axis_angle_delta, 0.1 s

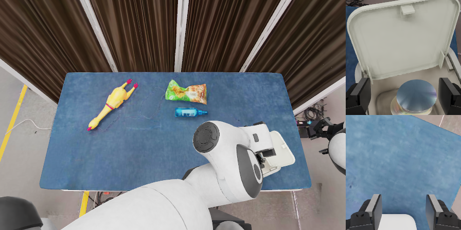R 331 -514 253, 4 -8 -100, -93 -37 0, 40. L 313 -315 231, 7 -68 -73, -99 -13 2, 60. Camera 182 -20 854, 38 0 -93, 1 -100 1

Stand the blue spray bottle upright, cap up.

right rotation: -0.12 -0.89 -0.43 0.1
left position: 1.3 1.7 -0.1; rotation: 0.98 0.12 0.17 9.8; gripper: 6.0
